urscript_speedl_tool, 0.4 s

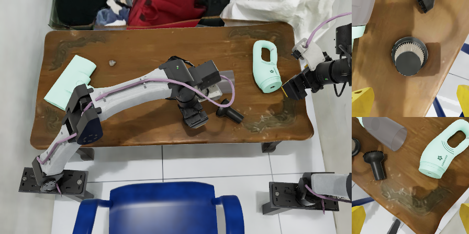R 340 770 437, -36 85 37, 75 3 66, 92. L 46 902 400, 18 98 9, 42 1 -91, 85. Camera 1015, 0 92 38, 100 0 0

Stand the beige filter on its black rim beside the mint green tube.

speedl(in_tool([-0.012, 0.018, -0.016, -0.01, -0.01, 0.04]), a=5) # right
rq_move(4) # right
speedl(in_tool([0.025, -0.006, 0.008, 0.00, 0.01, -0.03]), a=5) # left
rq_move(25) # left
